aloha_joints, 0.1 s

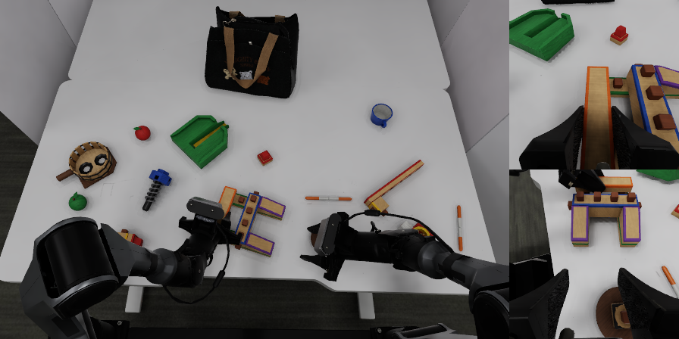R joints 8 87 -19 -90 -37 35, 200 -128 74, 20 68 -71, 96 -27 1, 59. L joints -59 106 -29 -55 -42 17, 273 80 40, 73 -21 -65, -27 -96 1, 31. Camera -3 -9 848, 44 1 -90, 3 -100 0
[-1.036, 1.852, -0.501, -0.959, -0.732, 0.299, 0.31, 0.139, 1.525, -0.330, -1.566, -0.647, 0.607, 0.59]

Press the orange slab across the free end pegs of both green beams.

[-1.029, 1.871, -0.496, -0.924, -0.727, 0.267, 0.00, 0.139, 1.525, -0.330, -1.566, -0.647, 0.607, 0.59]
